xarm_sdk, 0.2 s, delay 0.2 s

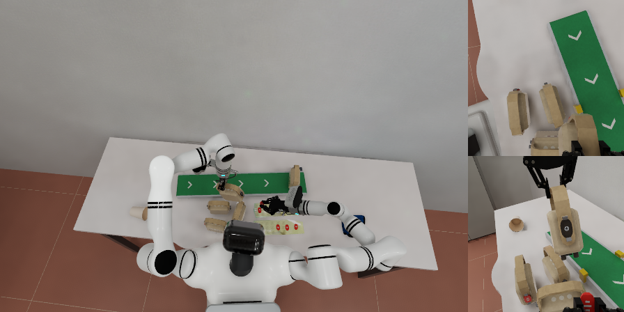R 291 -102 224, 27 77 -57, 89 -42 -15, 17. L 348 74 305, 3 6 -100, 95 -30 1, 22. Camera -120 2 1398, 49 2 -87, 1 -100 -2
right.set_servo_cartesian([291.3, -101.8, 224.3, -165.6, -53.7, 53.1])
right.set_gripper_position(231)
left.set_servo_cartesian([348.3, 73.6, 305.0, 179.4, -3.8, 72.3])
left.set_gripper_position(301)

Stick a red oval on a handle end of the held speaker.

right.set_servo_cartesian([292.9, -85.1, 247.3, -171.5, -61.0, 61.8])
right.set_gripper_position(132)
left.set_servo_cartesian([348.2, 73.6, 305.0, 179.4, -3.9, 72.5])
left.set_gripper_position(0)
